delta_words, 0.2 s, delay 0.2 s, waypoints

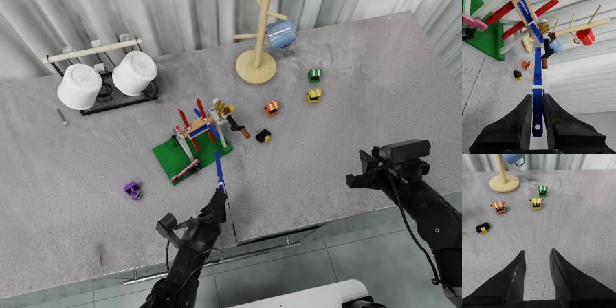R 291 582 250, -17 57 80, 98 0 21, 27. L -30 634 174, 36 16 92, 29 -96 6, 10. Camera 759, -1 92 40, 100 1 0

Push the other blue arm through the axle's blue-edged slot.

R right 0 cw 1 L up 20 away 20 tipnear 4 ccw 12 tipright 10 close 10
